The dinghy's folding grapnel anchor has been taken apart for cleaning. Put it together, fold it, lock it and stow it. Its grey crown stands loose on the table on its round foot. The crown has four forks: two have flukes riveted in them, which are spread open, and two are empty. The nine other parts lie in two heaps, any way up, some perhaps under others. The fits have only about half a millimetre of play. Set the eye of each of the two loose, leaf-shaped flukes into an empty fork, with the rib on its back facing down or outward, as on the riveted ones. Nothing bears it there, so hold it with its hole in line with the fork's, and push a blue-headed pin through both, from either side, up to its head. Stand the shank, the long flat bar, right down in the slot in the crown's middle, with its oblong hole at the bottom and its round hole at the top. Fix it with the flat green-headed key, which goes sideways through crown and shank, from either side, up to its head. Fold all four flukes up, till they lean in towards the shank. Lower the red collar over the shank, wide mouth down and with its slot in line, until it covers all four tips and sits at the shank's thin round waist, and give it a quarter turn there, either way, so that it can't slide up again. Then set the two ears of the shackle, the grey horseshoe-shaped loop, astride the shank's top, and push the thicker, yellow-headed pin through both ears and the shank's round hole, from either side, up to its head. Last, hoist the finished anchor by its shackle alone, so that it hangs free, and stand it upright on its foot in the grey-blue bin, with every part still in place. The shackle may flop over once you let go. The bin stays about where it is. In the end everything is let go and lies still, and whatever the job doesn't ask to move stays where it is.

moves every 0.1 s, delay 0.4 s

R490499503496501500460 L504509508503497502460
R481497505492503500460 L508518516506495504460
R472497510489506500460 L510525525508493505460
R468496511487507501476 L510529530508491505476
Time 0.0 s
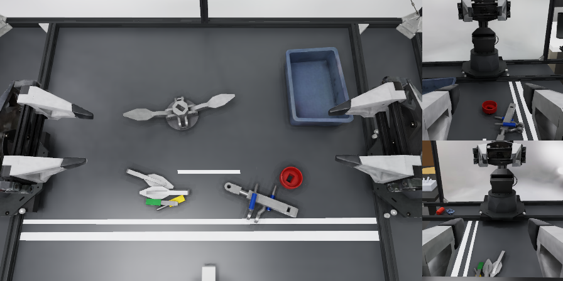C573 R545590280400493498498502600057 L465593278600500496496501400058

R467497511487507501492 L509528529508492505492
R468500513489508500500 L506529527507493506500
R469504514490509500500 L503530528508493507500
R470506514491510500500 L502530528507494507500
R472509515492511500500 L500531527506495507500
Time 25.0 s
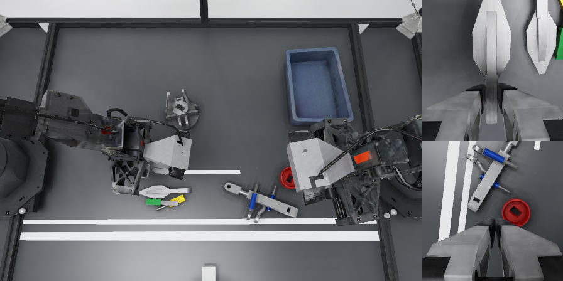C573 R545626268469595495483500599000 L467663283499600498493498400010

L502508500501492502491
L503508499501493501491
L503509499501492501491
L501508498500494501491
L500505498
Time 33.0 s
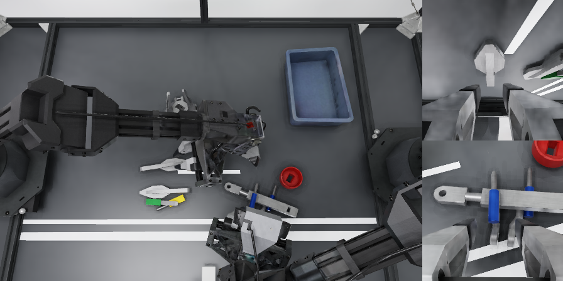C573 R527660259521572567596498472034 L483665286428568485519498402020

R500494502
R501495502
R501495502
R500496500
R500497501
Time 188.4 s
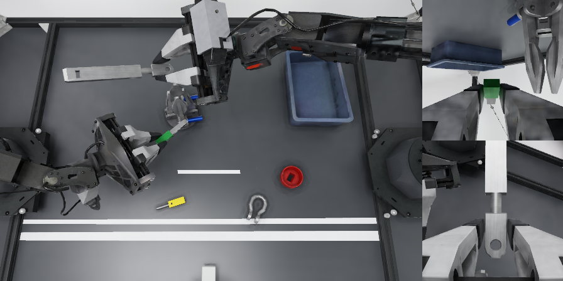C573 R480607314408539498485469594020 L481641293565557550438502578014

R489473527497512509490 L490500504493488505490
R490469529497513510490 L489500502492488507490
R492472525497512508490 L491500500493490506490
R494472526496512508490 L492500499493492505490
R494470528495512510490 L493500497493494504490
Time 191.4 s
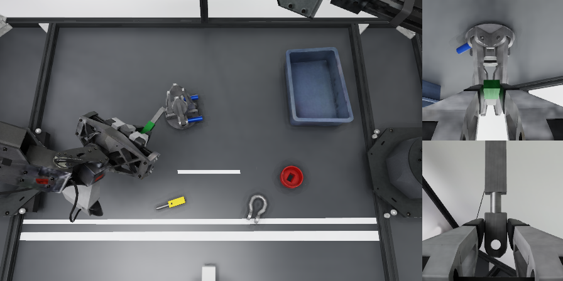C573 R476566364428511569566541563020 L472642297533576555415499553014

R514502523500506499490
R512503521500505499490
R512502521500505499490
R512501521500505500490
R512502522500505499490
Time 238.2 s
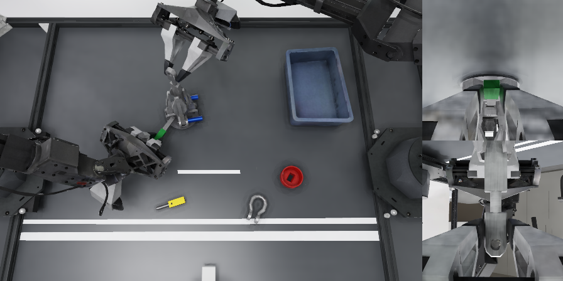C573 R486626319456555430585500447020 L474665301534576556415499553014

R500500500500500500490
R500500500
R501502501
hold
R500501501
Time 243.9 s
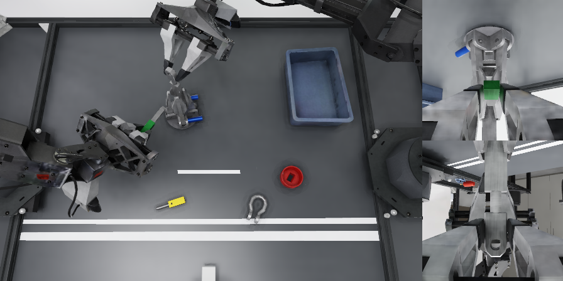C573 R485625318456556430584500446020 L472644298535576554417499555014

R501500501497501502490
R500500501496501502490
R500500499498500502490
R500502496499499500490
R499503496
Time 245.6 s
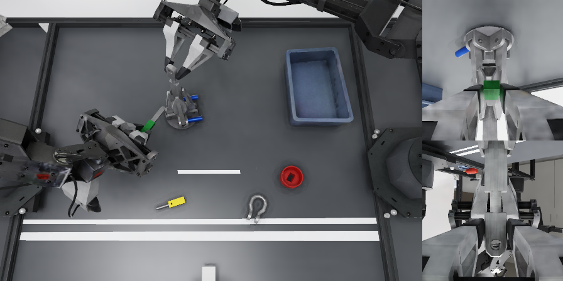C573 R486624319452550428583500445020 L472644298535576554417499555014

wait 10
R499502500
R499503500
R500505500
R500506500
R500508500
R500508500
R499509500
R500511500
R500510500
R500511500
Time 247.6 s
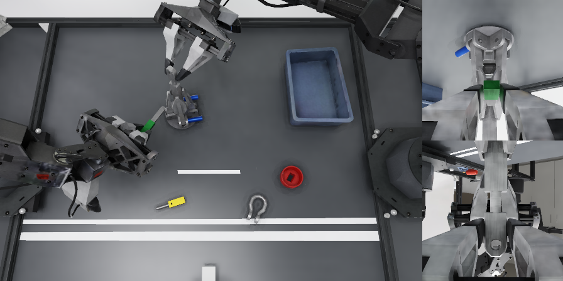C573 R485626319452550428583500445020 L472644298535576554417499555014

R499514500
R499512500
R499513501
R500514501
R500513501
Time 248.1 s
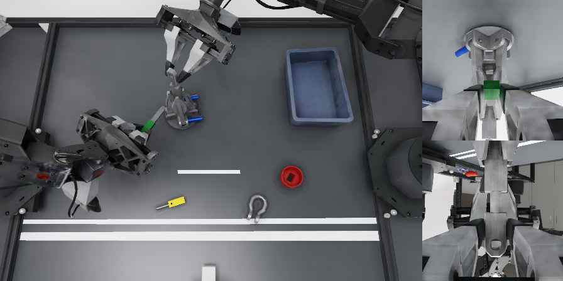C573 R486627319452550428583501445020 L472644298535576554417499555014

R499512501
R500514501
R499513501
R500512502
R499512500
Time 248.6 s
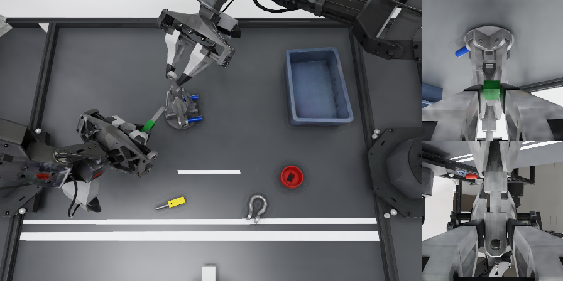C573 R485630318452550428583501445020 L472644298535576554417499555014

R500511501
R500509502
R500507501
R499506501
R499507501
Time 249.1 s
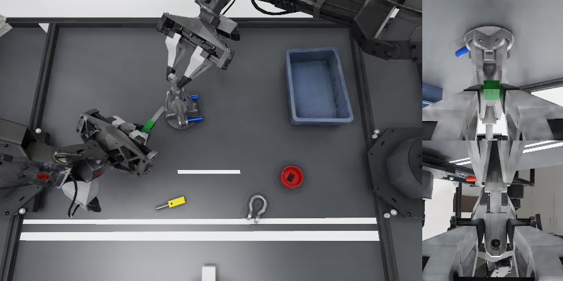C573 R485632318452551428583501445020 L472644298535576554417499555014

R500507501
R500504501
R500502501
R500502501
hold
hold
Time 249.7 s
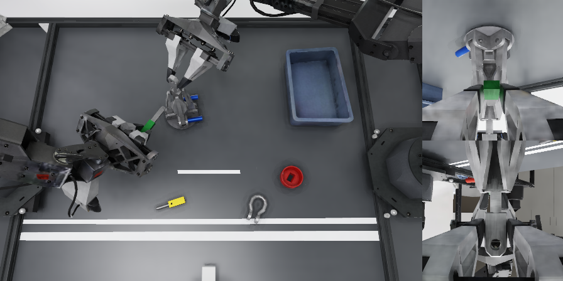C573 R485633318452551428583501445020 L472644298535576554417499555014

hold
hold
R500500500
R500500500
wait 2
L498511501500500501490
L495522503501500502490
L495535506501499503490
L494542507500498503490
L494531506
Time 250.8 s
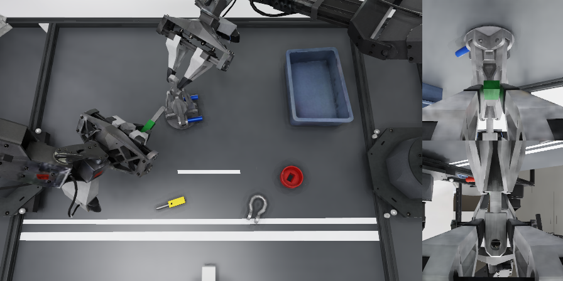C573 R485634319452550428583500445020 L472644298535576554417499555014

L495528506
L495529505
L494530504
L495526505
L495521508
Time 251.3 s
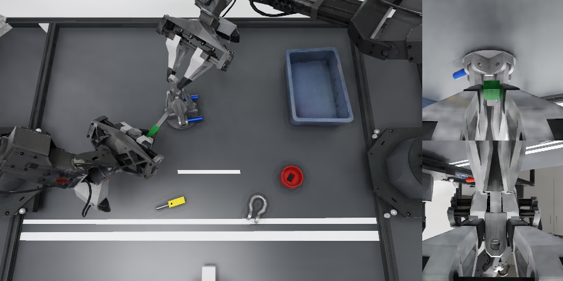C573 R485634319452550428583500445020 L472655299534577554416499554014

L495515507
L498508506500498501490
L499505506
L501502506500499500490
L503501505
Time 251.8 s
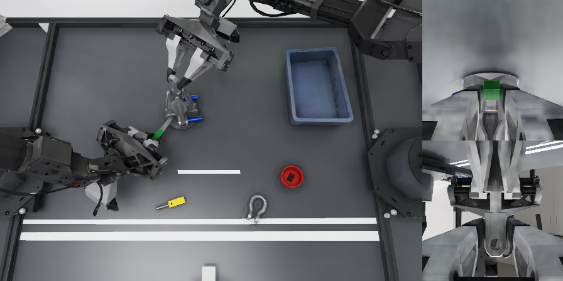C573 R485634319452550428583500445020 L473664300534577554416499555014

L501502501
L500503497499500500490
L499503497
L499502499
L498502499
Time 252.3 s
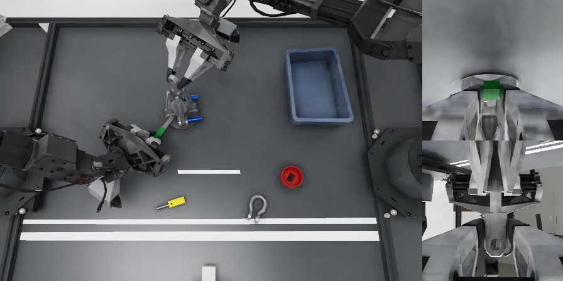C573 R485634319452550428583500445020 L474664301534576555416499554014

L498502500
L498502500
L498502500
L498502500
L498502500
L499502499
L498502500
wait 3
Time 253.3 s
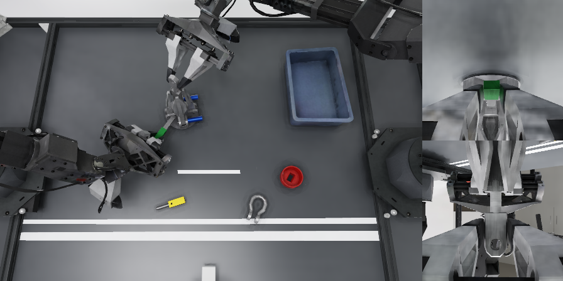C573 R485634319452550428583500445020 L474665301534577554416500554014

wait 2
L500501500
L502501502
L502501502
L503499501
L503499501
L502499502
L502498502
L503498502
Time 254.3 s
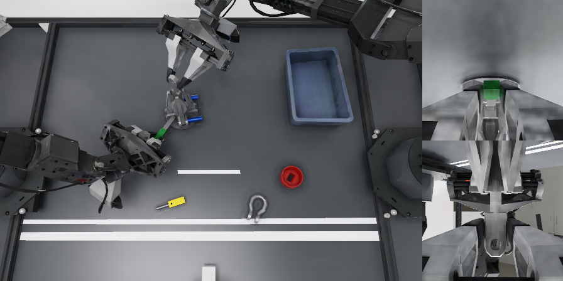C573 R485634319452550428583500445020 L474666301534577554416499554014

L502498501
L502498501
L502498501
L502499501
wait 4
L500500502501500500505
L501500502
L501500502
L502499503
L502499503
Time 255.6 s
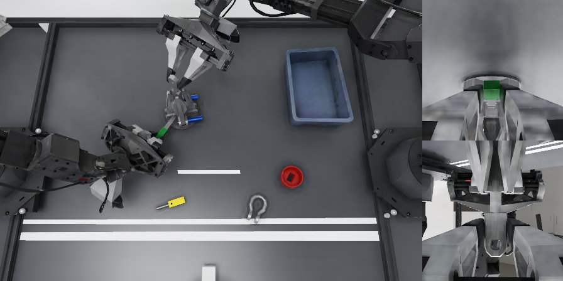C573 R485634319452550428583500445020 L475665301534577554416499554014

L503499504
L503500502
L503500502
L503499504
L504500506
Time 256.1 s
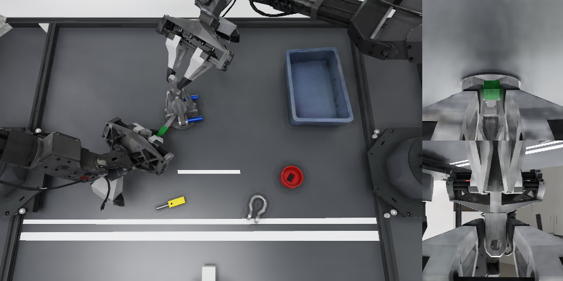C573 R485634319452550428583500445020 L475665303534577555416499554014

L503500505
L504500506
L504500506
L503500504
L503500505
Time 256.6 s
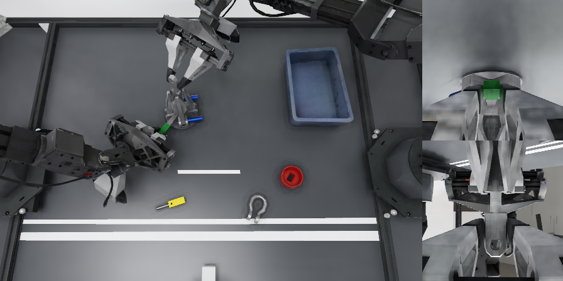C573 R485634319452550428583500445020 L477665304534577554416499554014

L504499506
L503500506
L503500506
L504500506
L503500505
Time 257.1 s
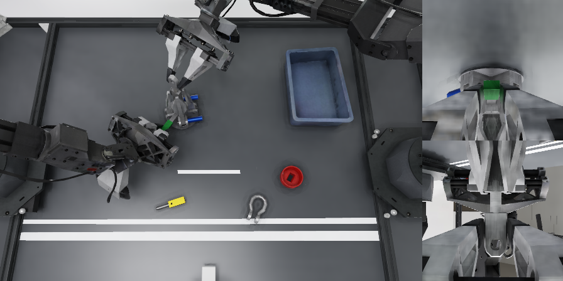C573 R485634319452550428583500445020 L478665306534577554416499554014

L504499505
L504500506
L503500505
L503500505
L504500506
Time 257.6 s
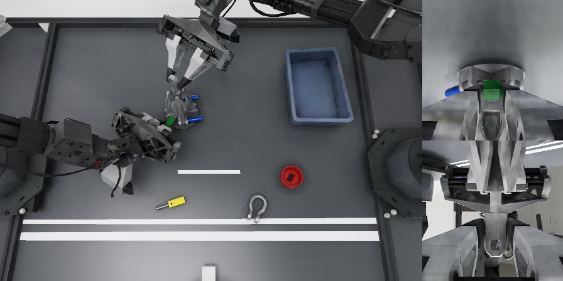C573 R485634319452550428583500445020 L480665309534577554416499554014

L503500504
L501500502
L500500500
hold
hold
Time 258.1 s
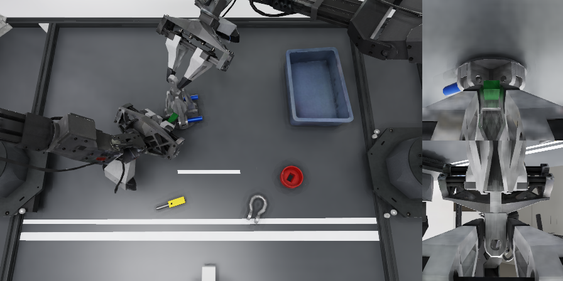C573 R485634319452550428583500445020 L481665311534577554416499554014

hold
R500501500500500500539 L501499500500500500514
R500500501500500500539 L501500500500500500511
R500499500499500500531 L500499500500500499506
R500496499499500501511 L500500500
R500496498
R500496500
R501497500
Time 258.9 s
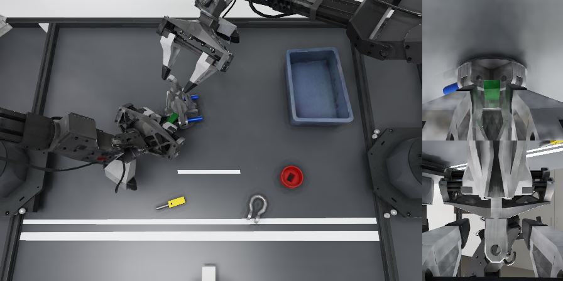C573 R485635319452551428583500445051 L481665311534577554416499554026

R499494501501500501500
R498492502502500502500
R501489506 L498497498
R504486510502500502500 L498493497
R510479515503500502500 L496486495
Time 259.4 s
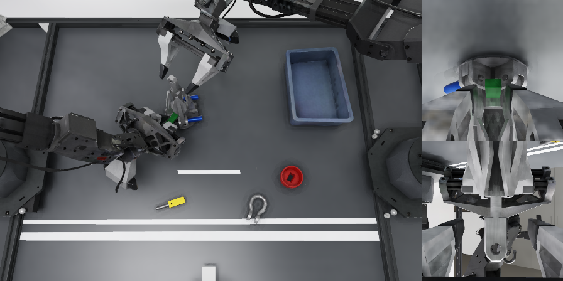C573 R485635319452550428583500445057 L481665311535576555416500554025

R515470518504500502500 L495479494
R517464506505500502500 L497479492
R516461491505500502500 L496482492
R512469483504500501500 L497487494
R512476475504500500500 L499492495
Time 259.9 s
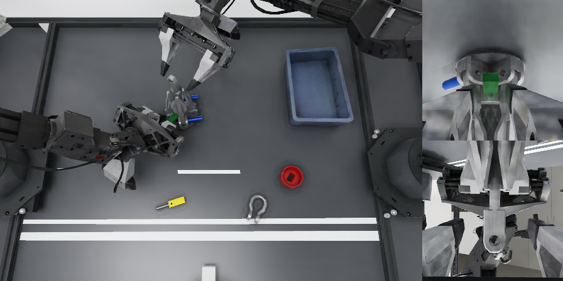C573 R487632320453550428584501446057 L481663311534577555415500553025

R513480468505501499500 L499496497
R513481468505502499500 L500497496
R517489466505502498500 L500497496
R520500466505504497500 L500498497
R521505468505504496500 L500498497
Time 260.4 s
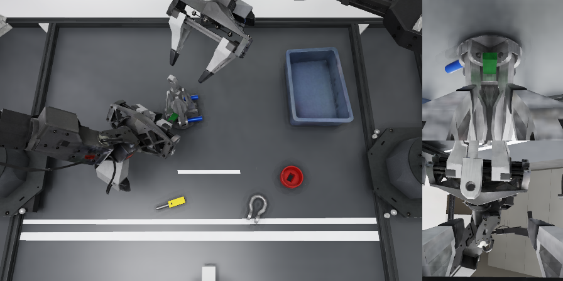C573 R494619315452554431584506446057 L479657309534577555415500553025

R523511471505504496500 L500498498
R525516473505505495500
R525519475504505495500
R526521477504505495500
R528524479505504494500
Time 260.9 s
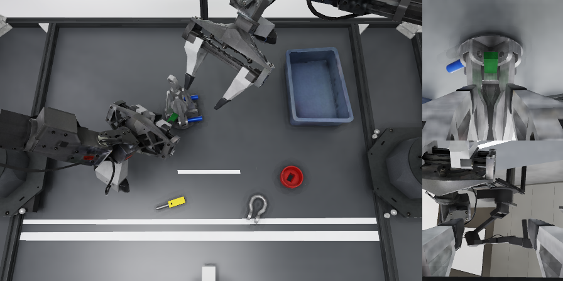C573 R501617302451560437582508443057 L479657309534576555415500553025

R528525480505504494500
R528527481504504494500
R529529483504504494500
R529530486504504494500
R529531488504504493500
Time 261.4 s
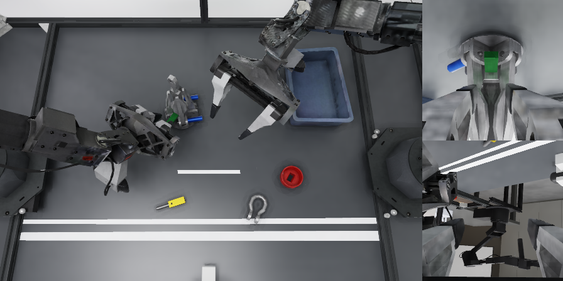C573 R513625292451567444579507439057 L479656308535576554416500554025

R530533488504503493500
R530534489504503492500
R531535491504503492500
R531535491504503492500
R531535492503503492500
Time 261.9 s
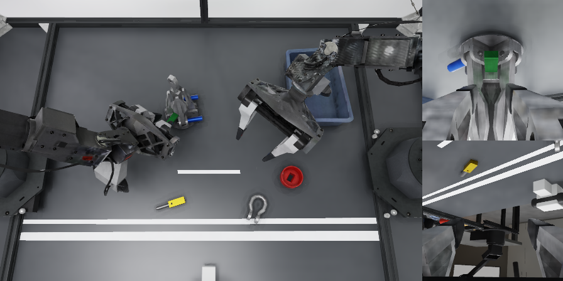C573 R525636285453573451576506435057 L479656308535576554416500554025

R531533494503503492500
R529530494503502493500
R526527495503502493500
R523524496503502494500
R517519497502501495500
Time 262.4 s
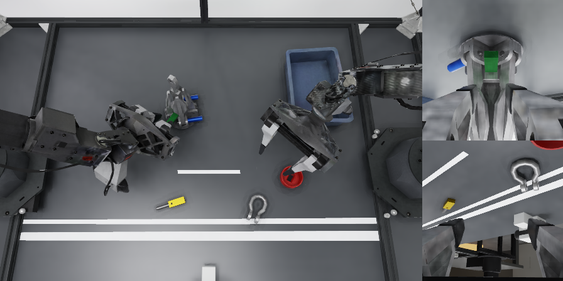C573 R537648281457580458573503432057 L479656308535576555416500554025

R515517498501501495500
R513515498501500495500
R513514498501500495500
R513513498501500496500
R512513499501500496500
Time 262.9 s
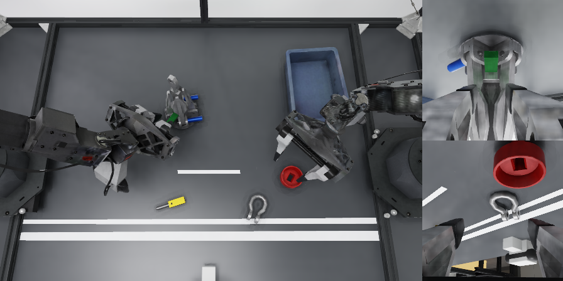C573 R546656280460584462571502430057 L479656308535576555416500554025

R512513498501500496500
R512513498501500496500
R510511498500500496500
R507509499500500496500
R506509499500500497500
